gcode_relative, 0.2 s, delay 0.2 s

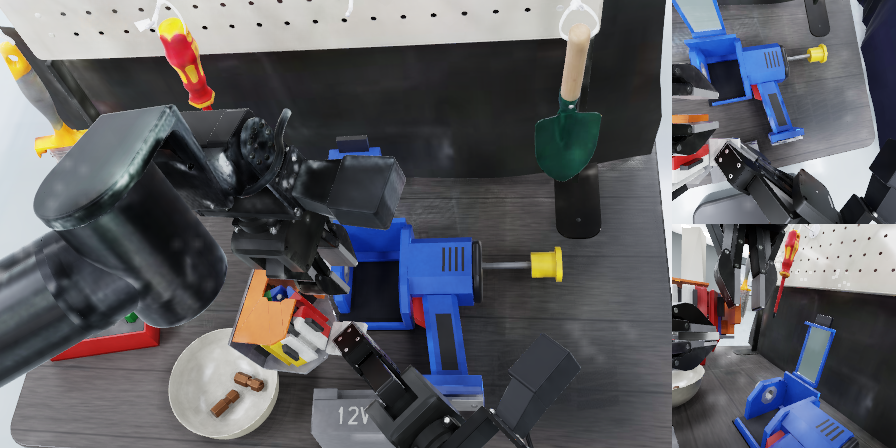R 429 -48 165, 72 67 -17, 1 -27 -96, 7. L 483 -30 209, 1 -27 -96, -99 14 -5, 22. Camera 154 -200 856, 49 23 -84, 12 -97 -19

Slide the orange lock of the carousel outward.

T1 G91 G1 X0.6 Y-0.4 Z0.5 A0.0 B0.0 C0.0 S0.0
T2 G91 G1 X0.3 Y0.6 Z1.0 A0.0 B0.0 C0.0 S21.9
